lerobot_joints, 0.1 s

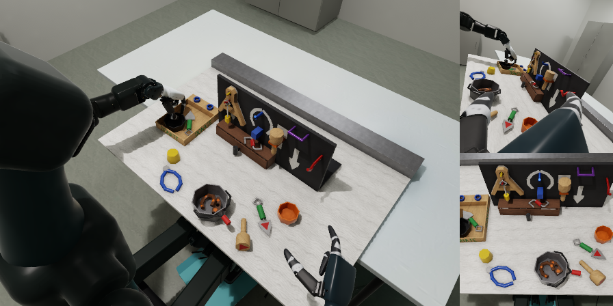R joints 1 -52 -23 -13 23 -3 27, 382 -349 257, 48 88 -6, 83 -43 36, 95, tips -2 28 199, 4 137 199, -12 80 139, -35 88 135, -57 99 133. L joints -57 43 -40 35 28 8 -41, 578 355 45, -11 -30 -95, 93 32 -20, 25, tips -16 84 185, -7 162 173, 5 111 123, 28 117 119, 51 127 115. Camera 28 -422 942, 47 43 -77, 67 -74 0
{"right_j1.pos": 1.1, "right_j2.pos": -52.2, "right_j3.pos": -22.8, "right_j4.pos": -13.0, "right_j5.pos": 23.0, "right_j6.pos": -2.7, "right_j7.pos": 26.7, "right_grip.pos": 100, "right_thumb_x.pos": -1.7, "right_thumb_y.pos": 28.4, "right_thumb_z.pos": 199.0, "right_index_x.pos": 4.2, "right_index_y.pos": 137.2, "right_index_z.pos": 198.8, "right_middle_x.pos": -12.1, "right_middle_y.pos": 80.2, "right_middle_z.pos": 138.6, "right_ring_x.pos": -34.9, "right_ring_y.pos": 88.4, "right_ring_z.pos": 134.7, "right_little_x.pos": -57.3, "right_little_y.pos": 99.3, "right_little_z.pos": 133.3, "left_j1.pos": -56.8, "left_j2.pos": 43.0, "left_j3.pos": -39.8, "left_j4.pos": 35.3, "left_j5.pos": 28.4, "left_j6.pos": 8.2, "left_j7.pos": -41.4, "left_grip.pos": 26, "left_thumb_x.pos": -15.7, "left_thumb_y.pos": 84.0, "left_thumb_z.pos": 184.7, "left_index_x.pos": -6.9, "left_index_y.pos": 162.4, "left_index_z.pos": 172.7, "left_middle_x.pos": 4.9, "left_middle_y.pos": 110.8, "left_middle_z.pos": 123.1, "left_ring_x.pos": 28.0, "left_ring_y.pos": 117.2, "left_ring_z.pos": 118.8, "left_little_x.pos": 51.2, "left_little_y.pos": 127.4, "left_little_z.pos": 115.0}

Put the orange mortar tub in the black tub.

{"right_j1.pos": 1.1, "right_j2.pos": -52.2, "right_j3.pos": -22.8, "right_j4.pos": -13.0, "right_j5.pos": 23.0, "right_j6.pos": -2.7, "right_j7.pos": 26.7, "right_grip.pos": 100, "right_thumb_x.pos": -1.7, "right_thumb_y.pos": 28.4, "right_thumb_z.pos": 199.0, "right_index_x.pos": 4.3, "right_index_y.pos": 137.3, "right_index_z.pos": 198.8, "right_middle_x.pos": -12.1, "right_middle_y.pos": 80.2, "right_middle_z.pos": 138.6, "right_ring_x.pos": -34.9, "right_ring_y.pos": 88.4, "right_ring_z.pos": 134.7, "right_little_x.pos": -57.3, "right_little_y.pos": 99.3, "right_little_z.pos": 133.3, "left_j1.pos": -59.1, "left_j2.pos": 45.0, "left_j3.pos": -39.1, "left_j4.pos": 33.2, "left_j5.pos": 27.7, "left_j6.pos": 8.8, "left_j7.pos": -45.0, "left_grip.pos": 33, "left_thumb_x.pos": -15.6, "left_thumb_y.pos": 84.1, "left_thumb_z.pos": 184.7, "left_index_x.pos": -6.9, "left_index_y.pos": 162.4, "left_index_z.pos": 172.7, "left_middle_x.pos": 4.9, "left_middle_y.pos": 110.8, "left_middle_z.pos": 123.1, "left_ring_x.pos": 28.0, "left_ring_y.pos": 117.2, "left_ring_z.pos": 118.8, "left_little_x.pos": 51.2, "left_little_y.pos": 127.4, "left_little_z.pos": 115.0}
